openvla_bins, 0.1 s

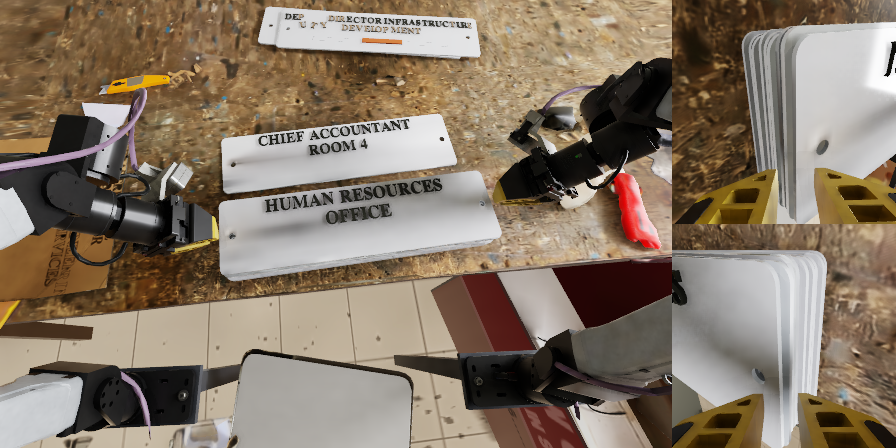R 283 -44 542, -59 38 71, 79 11 60, 17. L -203 20 506, 56 23 80, 81 -33 -48, 19. Camera 554, 2 -36 -93

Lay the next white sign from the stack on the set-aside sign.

128 128 128 128 128 128 49 128 128 128 127 127 127 50
